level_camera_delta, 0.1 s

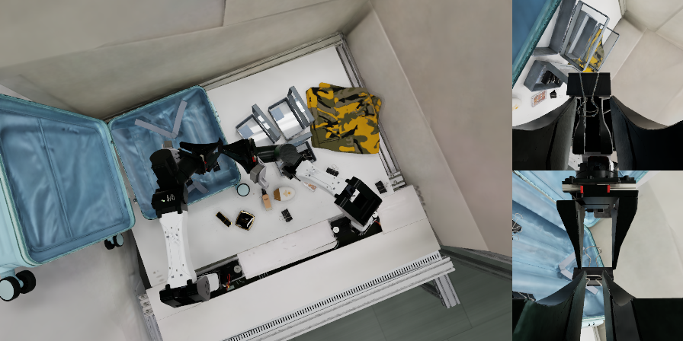R -97 812 127, -98 -17 -14, 5 -79 61, 19. L -138 806 130, 41 58 71, 8 -79 61, 39. Camera 1061, 0 100 8, 100 0 0

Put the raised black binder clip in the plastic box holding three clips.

R515493497499502498486 L482496492500501505501
